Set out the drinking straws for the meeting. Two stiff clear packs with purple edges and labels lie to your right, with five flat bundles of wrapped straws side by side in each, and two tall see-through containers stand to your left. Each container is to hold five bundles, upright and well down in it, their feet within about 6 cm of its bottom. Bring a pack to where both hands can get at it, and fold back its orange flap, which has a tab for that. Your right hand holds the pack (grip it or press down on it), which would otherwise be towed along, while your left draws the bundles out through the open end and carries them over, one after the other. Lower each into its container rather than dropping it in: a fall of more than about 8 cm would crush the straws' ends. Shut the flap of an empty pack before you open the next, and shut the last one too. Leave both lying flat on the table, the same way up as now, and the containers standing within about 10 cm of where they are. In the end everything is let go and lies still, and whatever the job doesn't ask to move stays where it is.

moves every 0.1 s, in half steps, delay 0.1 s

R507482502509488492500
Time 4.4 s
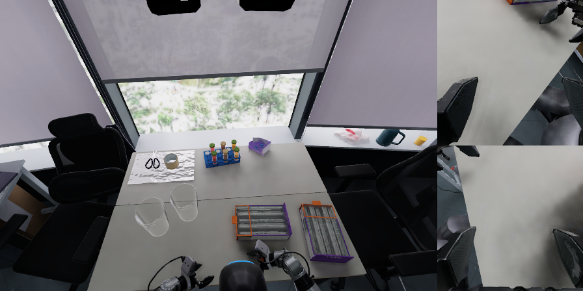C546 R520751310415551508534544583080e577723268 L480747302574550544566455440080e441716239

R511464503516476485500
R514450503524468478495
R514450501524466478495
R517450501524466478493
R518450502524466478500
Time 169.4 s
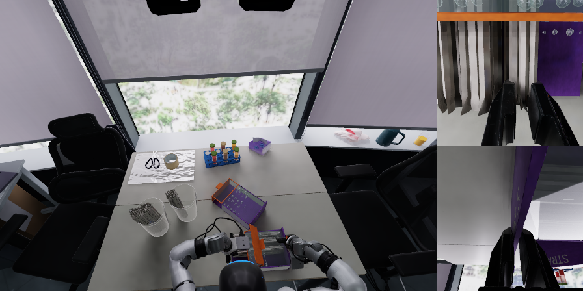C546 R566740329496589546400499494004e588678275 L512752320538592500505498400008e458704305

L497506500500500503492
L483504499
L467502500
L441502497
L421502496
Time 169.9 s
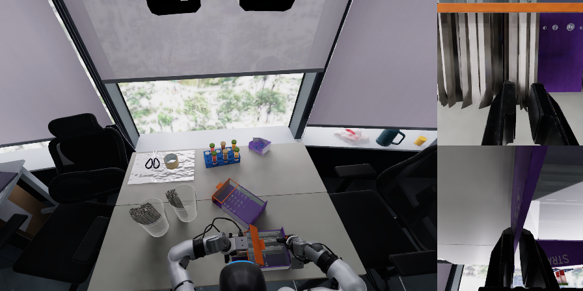C546 R566740329497589546400499494004e588678275 L510752320539592500504499400008e455703304

L428502495
L425502495
L418504496
L425504495
L422504495
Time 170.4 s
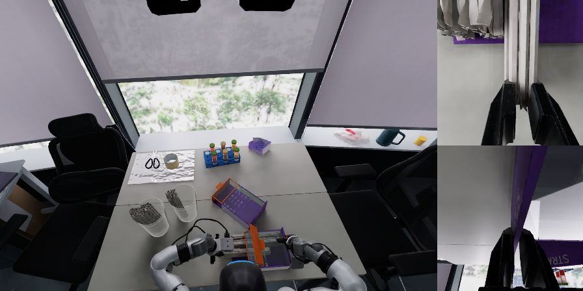C546 R566740329497589546400499494004e588678275 L495752319539592500503499400008e443699296

L419504500
L429500502
L430500504
L423502502
L431500501
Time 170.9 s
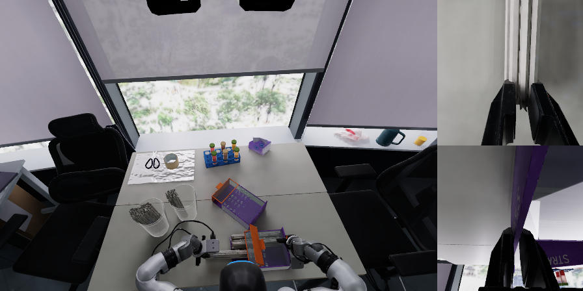C546 R566740329497589546400499494004e588678275 L480753317538593499504498400008e435694287

L428498501
L425494501
L432494500
L443462497501502513492
L445430496499502525492
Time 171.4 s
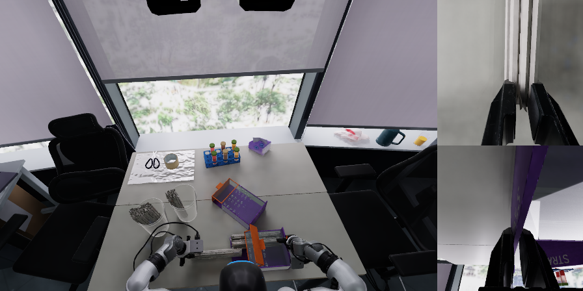C546 R566740329497589546400499494004e588678275 L464752318536593501506499400008e431688279

L451398496498500540492
L466388496498500542492
L476386500502504544492
L477388507505506541492
L486400523512516537492
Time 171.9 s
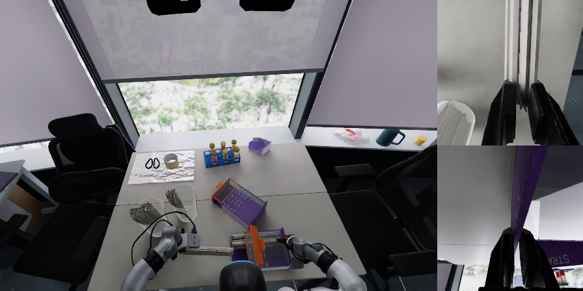C546 R566740329497589546400499494004e588678275 L455730318509600501501501400008e432679278

L493412536517522533492
L494424538515526532492
L491436535510524529492
L490442533507524529492
L491440535509524527492
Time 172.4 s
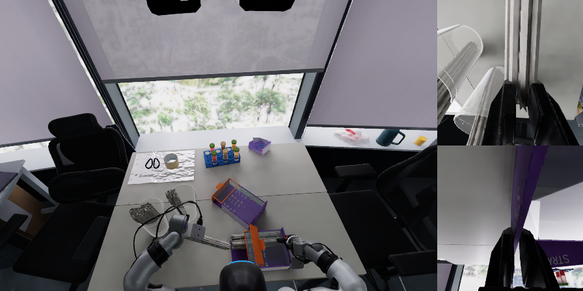C546 R566740329497589546400499494004e588678275 L456708327486597519479516404008e436669282

L495436539511526527492
L497430541514526528492
L498426545517526528492
L498420548520526528492
L498420548520528528492
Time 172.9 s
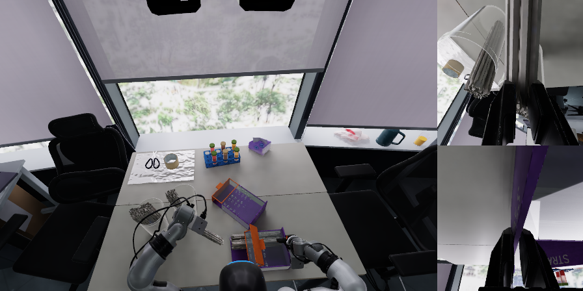C546 R566740329497589546400499494004e588678275 L456692336473589535456521413008e442660283

L499416550520528528492
L499412550521530527492
L503408551523530525492e537468502
L503406548523530525492e538466500
L502412547521528527492
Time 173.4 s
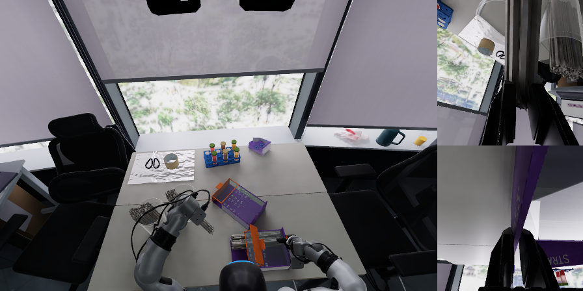C546 R566740329497589546400499494004e588678275 L457674347466575556432521429008e449655285

L495424548519528526492
L495420548523528528492
L492430551523526528492
L489442550524524529492
L483464550521518529492
